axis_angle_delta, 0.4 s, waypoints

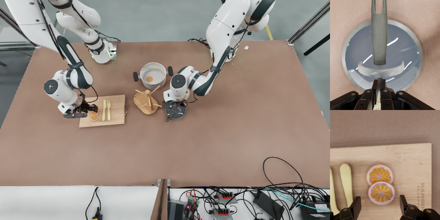R 517 -515 62, 0 0 -100, 6 -100 0, 68. L 461 111 56, -8 7 -99, -57 -82 -2, 9. Camera 828 27 939, -34 -2 -94, 0 100 -2

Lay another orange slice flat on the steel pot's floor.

right position: 0.0 0.0 -2.9; rotation: -0.51 -0.59 -0.62 0.1; gripper: 6.8
left position: -0.3 0.1 0.1; rotation: -0.47 0.57 0.68 0.2; gripper: 0.0
